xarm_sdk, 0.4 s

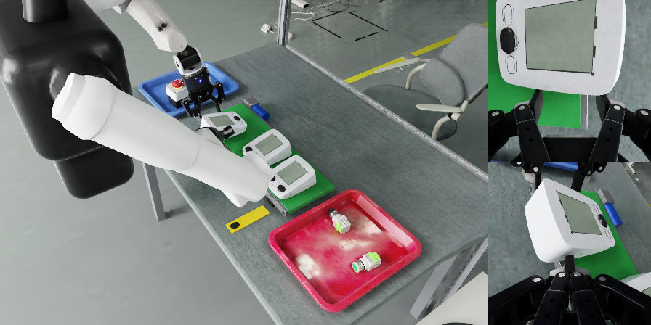R 357 63 81, 57 56 -60, 82 -33 47, 0. L 387 183 71, 17 -24 -96, -99 -2 -17, 63. Camera -60 -775 870, 37 62 -69, 86 -52 0
right.set_servo_cartesian([357.4, 63.0, 81.1, 141.6, -40.3, 95.5])
right.set_gripper_position(0)
left.set_servo_cartesian([387.0, 183.2, 70.9, -169.9, -14.0, -91.6])
left.set_gripper_position(607)

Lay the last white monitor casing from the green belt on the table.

right.set_servo_cartesian([303.6, 66.7, 86.6, 140.9, -40.9, 97.5])
right.set_gripper_position(6)
left.set_servo_cartesian([331.3, 169.9, 73.3, -169.7, -15.5, -92.1])
left.set_gripper_position(604)
